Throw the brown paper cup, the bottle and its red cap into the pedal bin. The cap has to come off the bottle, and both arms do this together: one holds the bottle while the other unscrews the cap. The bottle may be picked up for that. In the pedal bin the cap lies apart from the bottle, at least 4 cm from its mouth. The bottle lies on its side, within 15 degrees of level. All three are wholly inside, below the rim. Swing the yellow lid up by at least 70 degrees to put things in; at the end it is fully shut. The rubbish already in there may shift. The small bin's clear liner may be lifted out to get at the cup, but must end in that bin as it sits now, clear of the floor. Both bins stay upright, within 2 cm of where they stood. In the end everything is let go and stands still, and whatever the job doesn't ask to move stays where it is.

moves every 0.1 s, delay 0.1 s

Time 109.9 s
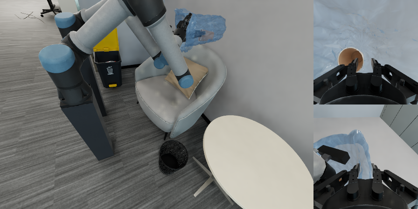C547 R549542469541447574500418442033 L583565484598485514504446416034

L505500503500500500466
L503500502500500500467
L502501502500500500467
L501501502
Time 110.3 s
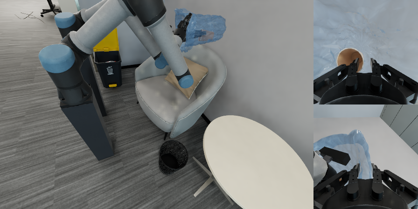C547 R549542469541447574500418442033 L584565485598485514504446416019

L501501502500499500482
L501501502500499500495
L501500501500500500494
L500500501500500500494
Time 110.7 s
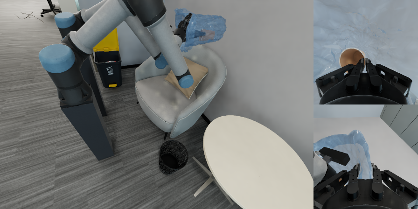C547 R549542469541447574500418442033 L585565485598485515504446416006

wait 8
L497499499506500500494
L494498497512499499494
L493498497514499499494
L492498497517499499494
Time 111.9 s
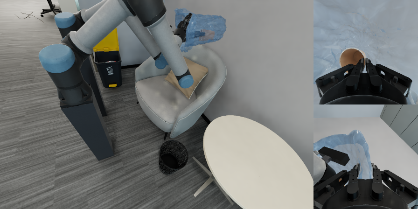C547 R549542469541447574500418442033 L584565485598484514504451413006

L492500497517499499494
L492502497517499499494
L493502498515500499494
L493504499514500499494
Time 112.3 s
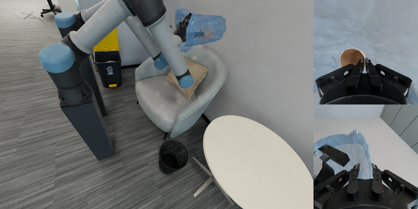C547 R549542469541447574500418442033 L582565484597481512505464407006

L494505499513500499494
L494506500512500500494
L495506500511499500494
L495506500510499500494
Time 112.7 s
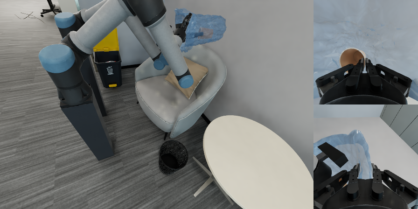C547 R549542469541447574500418442033 L580565484597479510504474404006

L496506500509499500495
L497505500508500500495
L497505500507500500495
L497505500507500500495
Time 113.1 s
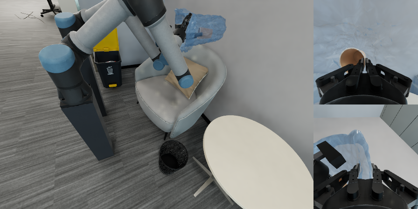C547 R549542469541447574500418442033 L579566484597478509505481402006

L497505500507500500495
L497505500507499500495
L497505500507499500495
L497505500507499500495
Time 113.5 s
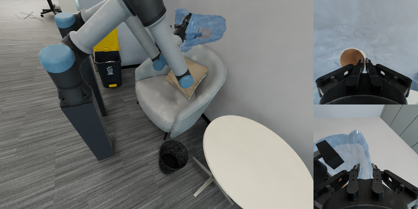C547 R549542469541447574500418442033 L578566484597477508505486401006

L497505501507500500495
L497505501507500500495
L497506501507500500495
L498505500506500500495
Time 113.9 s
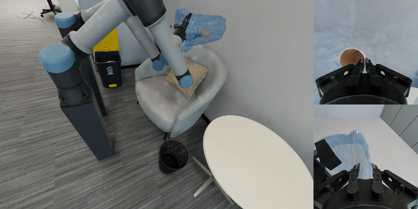C547 R549542469541447574500418442033 L578566484597476507505492400006

L498505500504500500495
L499504500
L500504500
L500503500
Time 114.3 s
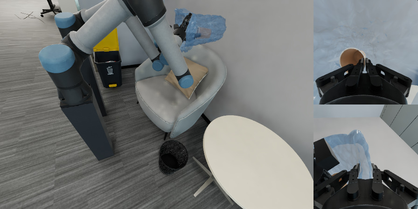C547 R549542469541447574500418442033 L577567484597476506505495400006

L500503500
L500502500
hold
hold
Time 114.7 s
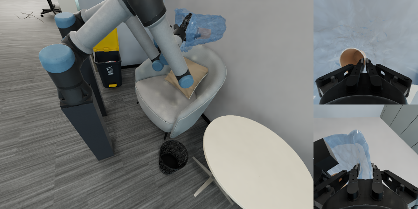C547 R549542469541447574500418442033 L577567484597476506505495400006

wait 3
L498501500
L491502499502500502495
L480504497505501504495
L467505495508502506495
L452505492510504508495
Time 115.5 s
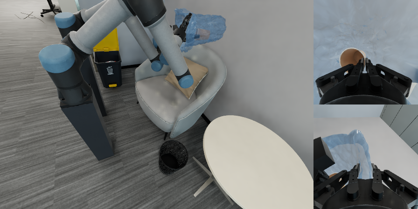C547 R549542469541447574500418442033 L574570484598479505505498400006

L437505491513505510495
L423506492514506511495
L411505493516507512495
L401504495517508512495
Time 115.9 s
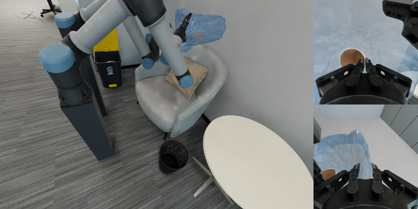C547 R549542469541447574500418442033 L559573483599488500501509400006

L395503497517508512495
L394502499516508512495
L397500501515508511495
L406499503513507509495
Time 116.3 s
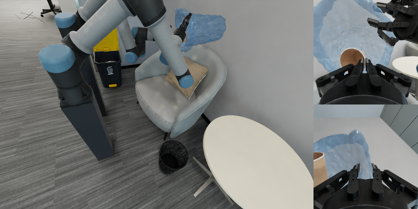C547 R549542469541447574500418442033 L534575482600500492493523403006

L420497503511507507495
L439496502508505505495
L460496501505504503495
L477495500503502501495
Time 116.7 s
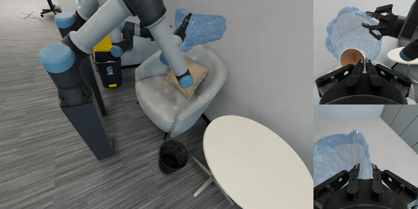C547 R549542469541447574500418442033 L516576483599507488486530406006

L488495499
L495495498
L498495498
L499495498
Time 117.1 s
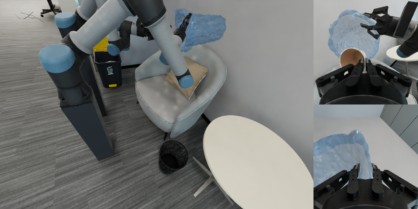C547 R549542469541447574500418442033 L513576483599508487485532406006

L500495498
L500496499
L500498499
hold
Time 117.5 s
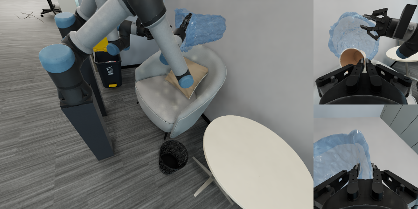C547 R549542469541447574500418442033 L513574483599507487485532406006

hold
L501503505500499501495
L503509517501497503495
L506520536502494506495
L507533561503490510495
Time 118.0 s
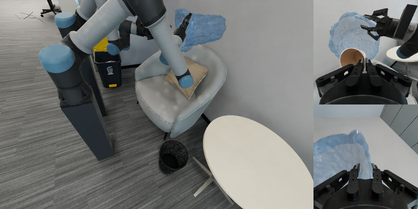C547 R549542469541447574500418442033 L513575485599508488486532406006

L507547588504486514495
L503562614505482518495
L501553595504485515495
L492563613503483518495
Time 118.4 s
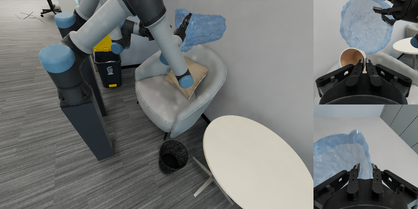C547 R549542469541447574500418442033 L515586506598519500494534406006

L480573631502480521495
L481561608501483517495
L466573629499480521495
L471556596499485515495
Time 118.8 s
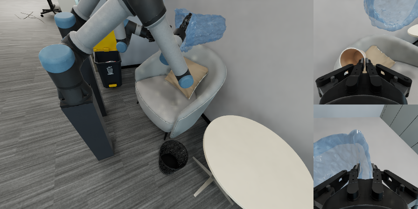C547 R549542469541447574500418442033 L511600533593533515502535406006

L453570618497481519495
L461555590497485515495
L439570614495481519495
L450555588496485515495
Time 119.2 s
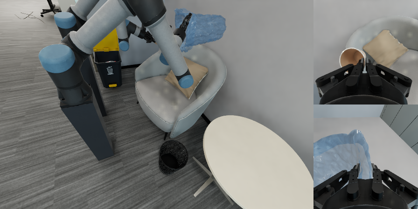C547 R549542469541447574500418442033 L501614558585546527511534407006

L424571609493481519495
L438556583494485514495
L411572600490480518495
L429557575492484514495
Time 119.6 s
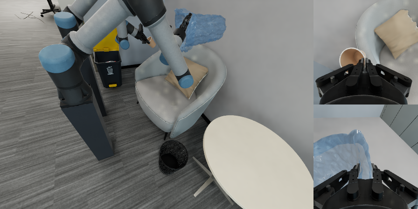C547 R549542469541447574500418442033 L486628582573558535520532407006

L400571589488480517495
L421556566491485513495
L392569575487481515495
L415553555490485511495
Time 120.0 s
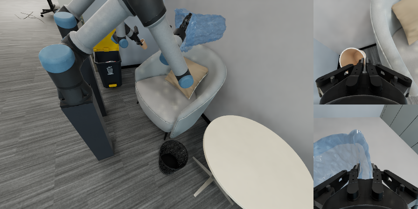C547 R549542469541447574500418442033 L465643601560570540530527408006

L389565560486481513495
L413550544489485509495
L389561546485481511495
L414547532488486508495
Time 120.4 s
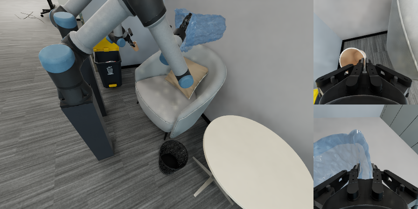C547 R549542469541447574500418442033 L442656614547578540540522411006

L393556531485482509495
L379561526483480509495
L400551519486484507495
L393553513485483506495
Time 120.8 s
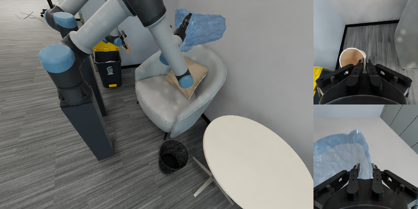C547 R549542469541447574500418442033 L416668621535586537552515416006

L396550506485483505495
L399548501485484505495
L410543497486485504495
L431533496489489503495
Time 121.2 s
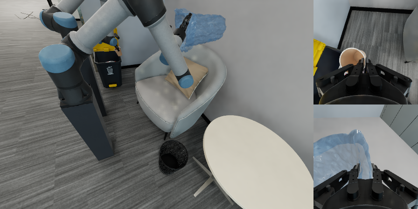C547 R549542469541447574500418442033 L392679623527591530562508422006

L454523496492492501495
L473515496495495501495
L485510497497497500495
L492507498
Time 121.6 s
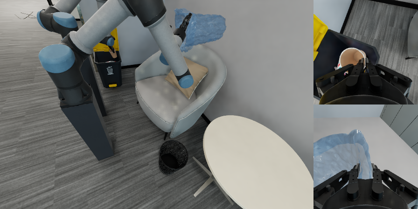C547 R549542469541447574500418442033 L382683622524593527567504426006

L495506498
L497505498
L498504498
L499503499
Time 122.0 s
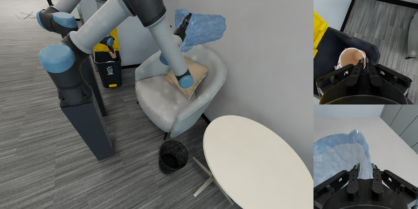C547 R549542469541447574500418442033 L381684622524593526567503426006

hold
hold
hold
hold
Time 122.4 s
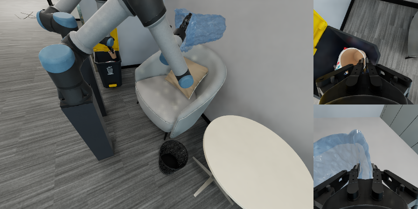C547 R549542469541447574500418442033 L381685622524594526567503426006

L501505503500502501495
L501523510500507502495
L500549520500514503495
L499578528499522505495
L496603533499529505495
L493622533499534505495
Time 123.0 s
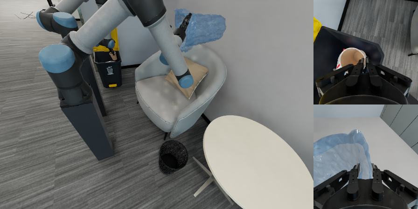C547 R549542469541447574500418442033 L381698627524594522557504418006

L493598524499528504495
L490602519499528503495
L488599513500527503495
L488594508500526502495
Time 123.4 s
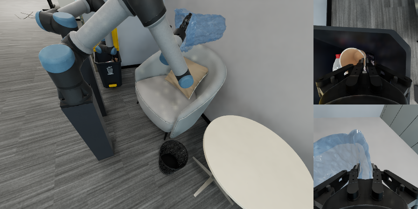C547 R549542469541447574500418442033 L379724633526595515535505406006

L489578504500521501495
L492553501500515501495
L495532500500509500495
L497517500500505500495
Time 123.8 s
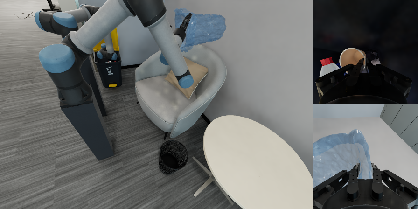C547 R549542469541447574500418442033 L377741634527596511519506402006

L499508500
L499504500
hold
hold
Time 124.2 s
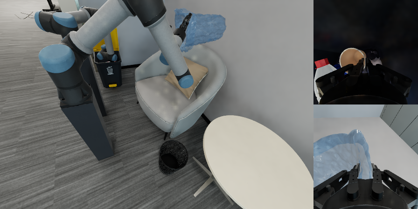C547 R549542469541447574500418442033 L376744634527596510517505402006

hold
hold
L500499500500500500518
L500499500500500500518
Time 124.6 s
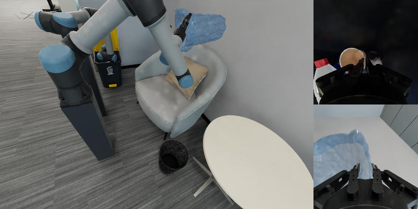C547 R549542469541447574500418442033 L376744634527596510517506402006

L500499500500500500518
L500499500500500500518
L500499500500500500507
hold
